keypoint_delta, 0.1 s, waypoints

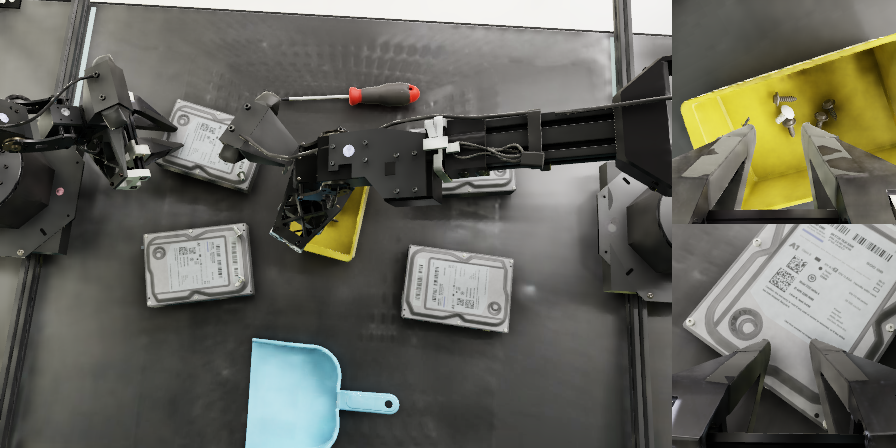R -252 730 283, 67 71 22, 31 1 -95, 21. L -42 689 175, -18 98 7, 51 4 86, 23. Camera 774, -1 98 20, 100 1 0

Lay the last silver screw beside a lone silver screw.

R499501500498503495496503503 L515513491511502498498500496
